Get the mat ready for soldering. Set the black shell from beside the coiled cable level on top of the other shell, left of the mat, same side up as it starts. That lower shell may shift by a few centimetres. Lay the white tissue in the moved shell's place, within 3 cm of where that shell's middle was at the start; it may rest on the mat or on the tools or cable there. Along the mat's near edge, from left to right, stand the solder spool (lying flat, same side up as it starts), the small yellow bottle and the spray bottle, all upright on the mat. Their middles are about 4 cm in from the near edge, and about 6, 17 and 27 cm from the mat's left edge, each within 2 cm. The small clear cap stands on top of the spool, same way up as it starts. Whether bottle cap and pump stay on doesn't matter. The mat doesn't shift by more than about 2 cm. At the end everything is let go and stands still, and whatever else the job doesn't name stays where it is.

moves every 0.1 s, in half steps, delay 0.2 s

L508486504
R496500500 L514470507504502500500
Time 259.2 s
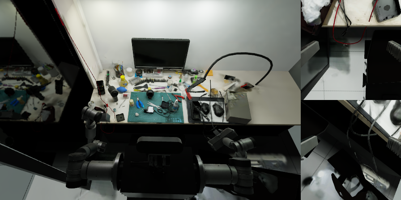C555 R607764363503582557583466545092e632761301 L409763393502596529600499496092e402751346

R496500500 L537458516508504500500
L555454523510506500500
L551462522510506500500
L537472516508504500500
L518486509e498488510
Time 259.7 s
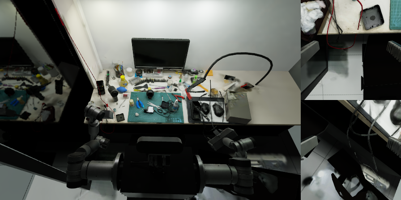C555 R607764363503582557583466545092e632761301 L418755396503594534600499494092e407747351

L504496504e490494504
hold
hold
hold
L504500504e502498502
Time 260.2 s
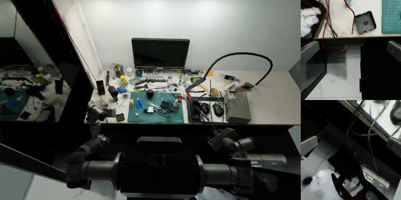C555 R607764363503582557583466545092e632761301 L421752397503593536600499493092e409745353

L515502515500498498500e506498502
L529508529500494498500e512500501
L544512542502492498500e516500501
L559516553504492498500e522502499
L569522563506492498500e526502499
L579528568510490500500e530502499
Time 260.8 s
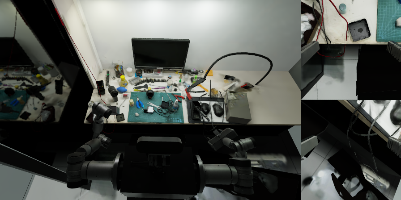C555 R607764363503582557583466545092e632761301 L428754405503593537600498498092e412745354

L588532572512490499500e532502498
L596536575514492501500e536500498
L602540577518494503500e538500496
L610540573522498503500e540500496
L614538568524502505500e542498494
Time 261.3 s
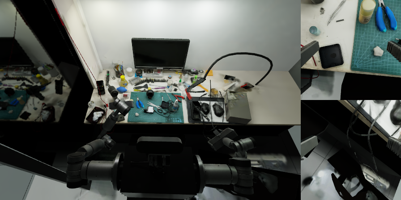C555 R607764363503582557583466545092e632761301 L451762424500588547600497507092e420745353

L617536562526506505500e542496494
L627532552530510503500e542496494
L628530542530514503500e540496492
L628526530528520503500e540494492
L627522518526522503500e538494492
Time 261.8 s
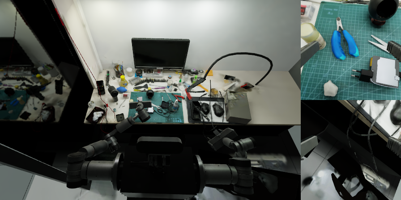C555 R607764363503582557583466545092e632761301 L483772441500574568600498502092e431744352

L623522508524524501500e536494492
L614520498522526501500e530494491
L600520491518524503500e528494493
L587518486514522501500e524494493
L571516484512520501500e518496493
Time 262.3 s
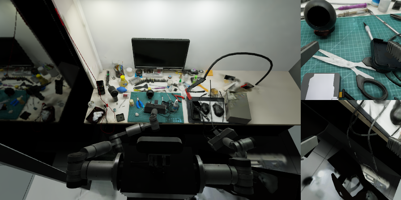C555 R607764363503582557583466545092e632761301 L514779444514557581598501482092e440743350

L549512488508514502500e514498495
L528508493504508502500e508498498
L512502497e502498500
hold
hold
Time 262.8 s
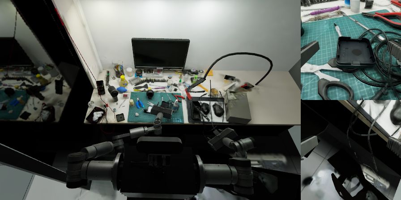C555 R607764363503582557583466545092e632761301 L528782441524551583595504470092e444742349

hold
hold
L502504504500498502490
L504510508500496506490
L504504506502498504494
L504504504502500502500e523510475
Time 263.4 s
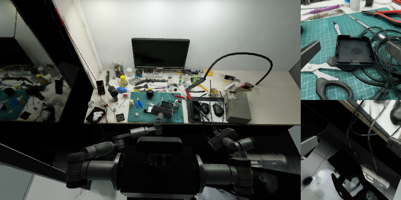C555 R607764363503582557583466545092e632761301 L528783441523551583595506470086e445741348

L502508504500498504500e528512469
L504512500
L506508504500498502500
L504508504500498504500
L504504504e523500479
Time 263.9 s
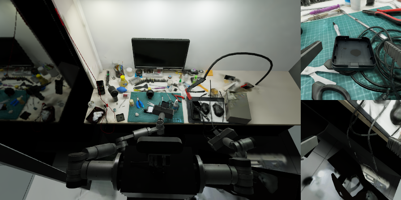C555 R607764363503582557583466545092e632761301 L529785442520551584596509472084e451741344

L502504504502498502500e521504477
L502508500
L502504502
L502504502
L502504500
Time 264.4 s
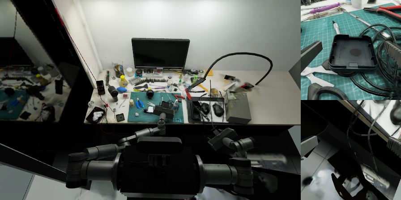C555 R607764363503582557583466545092e632761301 L530786443518551584596511473084e455740342

L502504500e507502490
L500504502e509502488
L502506500
L500506500
L500504502
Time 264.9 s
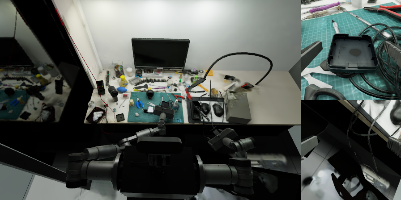C555 R607764363503582557583466545092e632761301 L530787444518550585596511474084e457740341

L500504502
L500504500
L502504500
L502502502
L500500502
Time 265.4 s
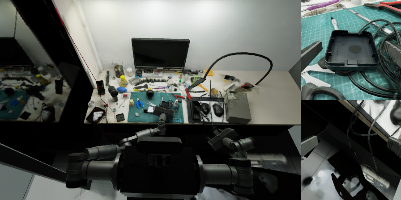C555 R607764363503582557583466545092e632761301 L530789444518551584596511473084e457740340

hold
hold
hold
L500500500500500500460
L500500500500500500460
L500500500500500500460
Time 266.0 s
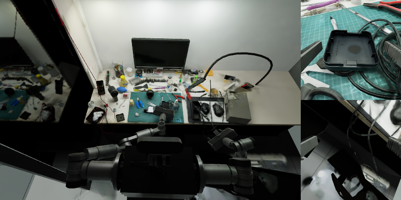C555 R607764363503582557583466545092e632761301 L530789444518551584596511473079e457739341

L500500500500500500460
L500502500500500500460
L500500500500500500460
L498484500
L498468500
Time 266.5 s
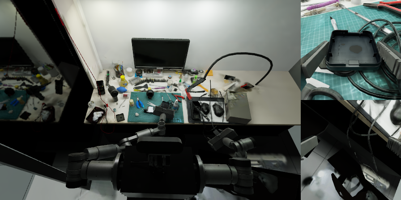C555 R607764363503582557583466545092e632761301 L530789444518551584596511473064e457740340

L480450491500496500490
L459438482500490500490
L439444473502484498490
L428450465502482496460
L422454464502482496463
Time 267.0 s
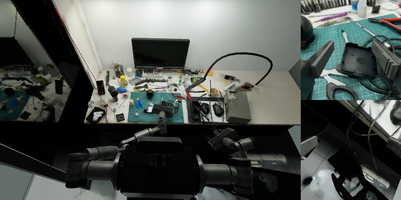C555 R607764363503582557583466545092e632761301 L525776442514550586597510478045e455744338

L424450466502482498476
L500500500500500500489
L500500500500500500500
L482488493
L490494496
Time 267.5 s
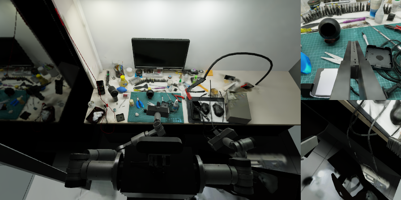C555 R607764363503582557583466545092e632761301 L512768436506549587599509489000e450751333

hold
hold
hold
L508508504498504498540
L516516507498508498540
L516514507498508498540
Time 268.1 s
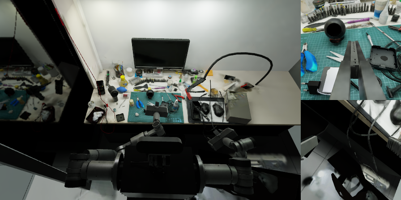C555 R607764363503582557583466545092e632761301 L511767436505548587599508490004e450751333

L516514507498508496540
L518516509498508496540
L520520509498510498535
L520518509498510498522
L518518509498508496509e502500498
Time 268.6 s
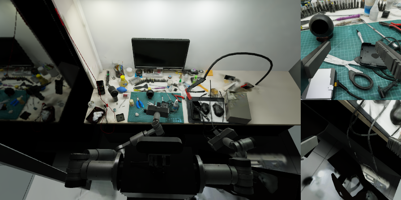C555 R607764363503582557583466545092e632761301 L516771437513550586598505481067e449751334

L518516509498508496500e502500498
L518518507498508498500
L518514507498508498500
L514512507498508498500
L512510507498506498500
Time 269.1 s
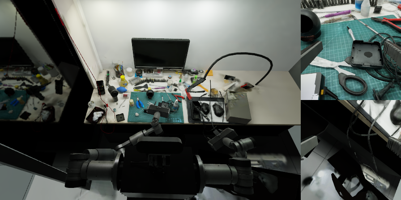C555 R607764363503582557583466545092e632761301 L521776440521551583596503474083e448751335

L512510505498506498500
L512508505498506498500
L510508504
L508508504500504498500
L508506504
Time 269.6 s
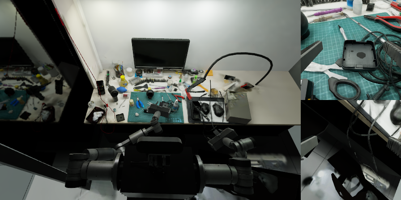C555 R607764363503582557583466545092e632761301 L525779441527553580595501468083e448750336

L508506504498504498500
L506506504
L504502504
L504502502
L504502502500502500500
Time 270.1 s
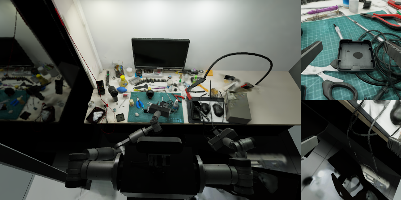C555 R607764363503582557583466545092e632761301 L526781442530553579594499465083e447750337

L504504502500504498500
L504504502
L504504502
L504502502
L504502502500502500500
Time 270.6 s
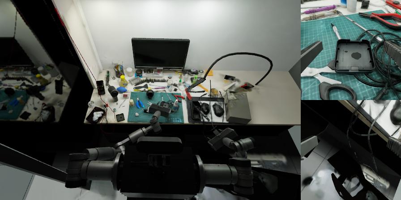C555 R607764363503582557583466545092e632761301 L527782442532553579593498464083e447749338

L504502502
L502500502500502500500
L504502502
L504502502498502498500
L504502502
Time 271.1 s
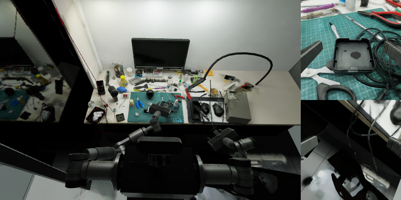C555 R607764363503582557583466545092e632761301 L528783443533553578593498462083e447749338

L502504502
L504502502500502500500
hold
hold
hold
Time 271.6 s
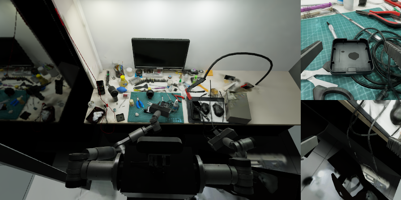C555 R607764363503582557583466545092e632761301 L529783443534554577592497461083e447749339

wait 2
L500504504502498502500
L500508508502494504500
L500510506
L502506506502498502500
L500508504
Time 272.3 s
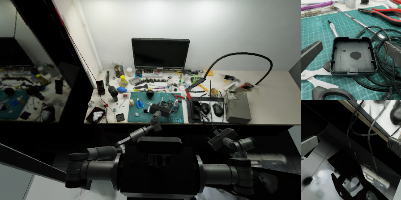C555 R607764363503582557583466545092e632761301 L529785444532554578593499463083e448748339

L502506504500498502500
L502506504
L502506504
L500506502500498500500
L500504502
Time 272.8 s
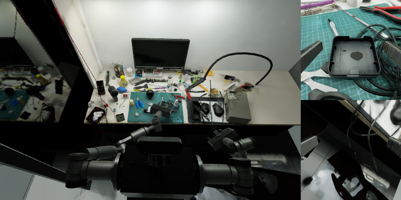C555 R607764363503582557583466545092e632761301 L529787445530554579594501465083e450746340

Le496494510
L500502502e494494510
L502504502
L500506500
L500504500
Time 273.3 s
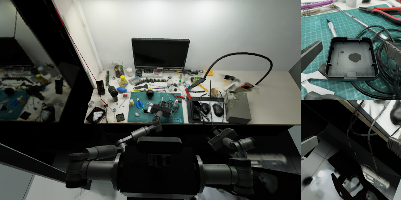C555 R607764363503582557583466545092e632761301 L530787445529554579594500465083e450745341

L500504500
L500504500
L502504502
L500506502
L500504500
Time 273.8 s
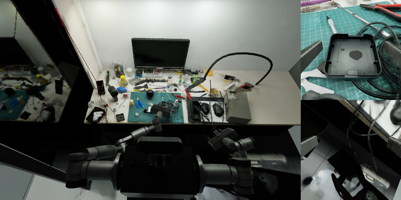C555 R607764363503582557583466545092e632761301 L530789445529554579594500465083e450745341

L500504500
L502504500
hold
hold
hold
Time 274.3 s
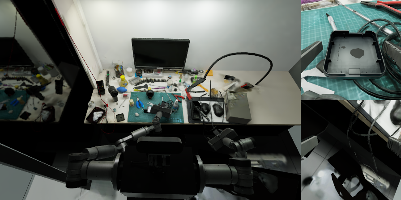C555 R607764363503582557583466545092e632761301 L529790446529554579594501465083e450745341

hold
L500500500502498500460
L500500502502498500460
L500500500500500502460
L500500500500500500460
L500500500500500500460
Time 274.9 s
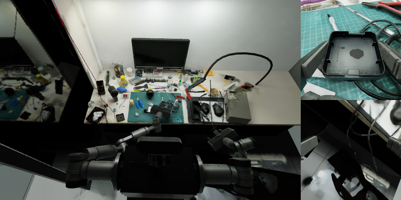C555 R607764363503582557583466545092e632761301 L529790446528553580594501466063e450744341

L500500500500500500460
L498480500
L496462498
L472446491500488500490
L447436485500476500490
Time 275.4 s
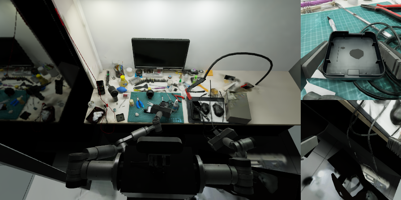C555 R607764363503582557583466545092e632761301 L530787446529553580594501466063e450745341

L429440477500470500490
L419442474500466500490
L413444474500464500490
L415444474502464498490
L415444472502464498490
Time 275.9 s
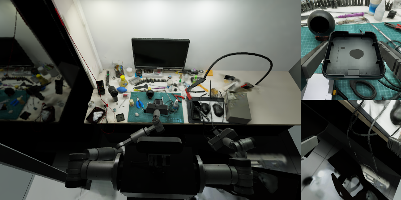C555 R607764363503582557583466545092e632761301 L510770441505553585600501493063e451748336

L415442472500464500490e508492504
L419442474500464500490e509486512
L421442478502466500490
L439458481500476500490
L459470486500484498490
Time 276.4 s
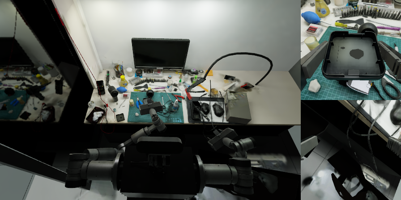C555 R607764363503582557583466545092e632761301 L490756434479552583597501523063e453747335

L482486495500492498490
L496496500e496496510
Le494498508
hold
hold
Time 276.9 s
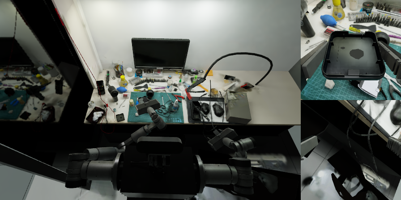C555 R607764363503582557583466545092e632761301 L483750432472552581594499533063e455745336

hold
L490510498500496500490e498502500
L462538494498484498490e490508500
L427568488494468496490e480512503
L399590479494456496490e472516503
L378596472496450498490e464522502
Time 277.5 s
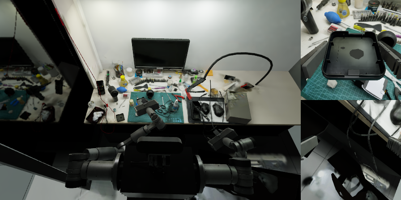C555 R607764363503582557583466545092e632761301 L475758431463554576589498545063e452747337

L368594462500448502490e460524502
L368584454502448504490e460522500
L382568454504452504490e466518500
L412544464506464504490e474512499
L445524477504478504490e482508501
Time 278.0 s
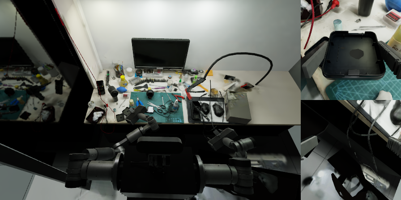C555 R607764363503582557583466545092e632761301 L445779422435554554562497578063e444751337

L478508491500492504490e492504500
L494502498
hold
hold
hold
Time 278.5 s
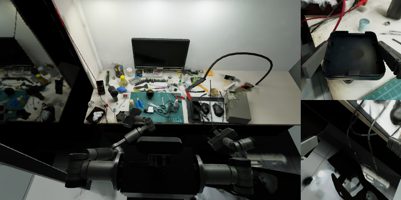C555 R607764363503582557583466545092e632761301 L435784418427551545551497586063e441753337

L498502500
L496506500
L494506500
L494506500
L494506500
L494504500
L496504500
L498504500
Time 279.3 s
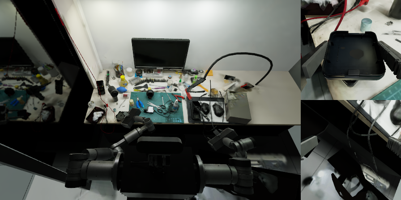C555 R607764363503582557583466545092e632761301 L434785418426551545551498586063e440754337

L498504500
L496504500
L496506500
L498506500
L498504500
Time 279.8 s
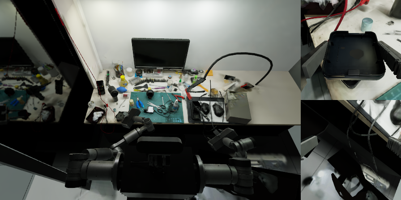C555 R607764363503582557583466545092e632761301 L433786418427551545551497586063e439754337

L496504500
L496506500
L498506500
L498504500
hold
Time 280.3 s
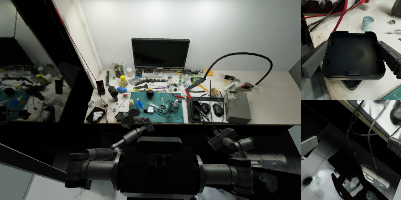C555 R607764363503582557583466545092e632761301 L432787418427551545551497586063e439754337

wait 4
L500502500
L500504500
L500506500
L500506500
L500504500
hold
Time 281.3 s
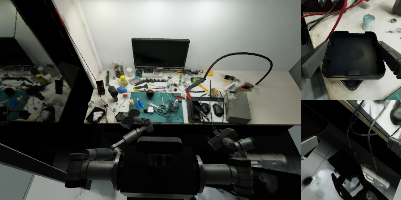C555 R607764363503582557583466545092e632761301 L432788418427551545551497586063e439754336

hold
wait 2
L500500500500500500520
L500500500500500500520
L500500500500500498516
hold
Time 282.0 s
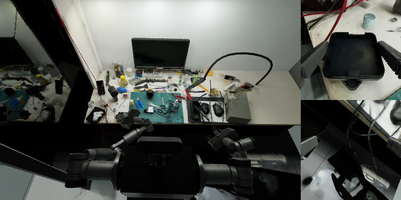C555 R607764363503582557583466545092e632761301 L432788418427551545551497586072e439754336

hold
hold
hold
L502484498
L506468494
L516458495500508500500
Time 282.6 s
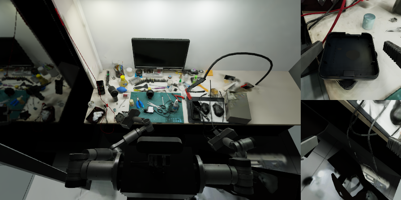C555 R607764363503582557583466545092e632761301 L432788418427552545551497586082e438755336

L522456499498516500500
L522466501496524500500
L522476503494530498500
L524482503494532498500
L526482505496534498500
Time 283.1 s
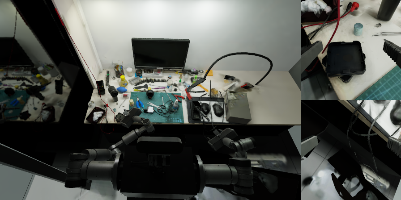C555 R607764363503582557583466545092e632761301 L437779418434553553562498578082e436756335

L526484505494534500500
L526486505494532500500e485516477
L526484505494532498500e489516475
L526484503494532498500
L526484503496532498500
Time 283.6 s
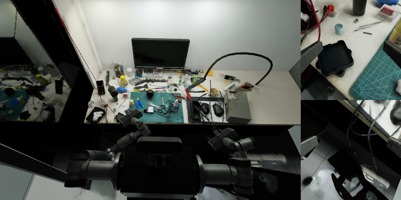C555 R607764363503582557583466545092e632761301 L445774419456558569585502553082e428761332

L524486503496530498500
L518488503496522500500e497508486
L512492503496514500500e509506482
L506496500498506498500
hold
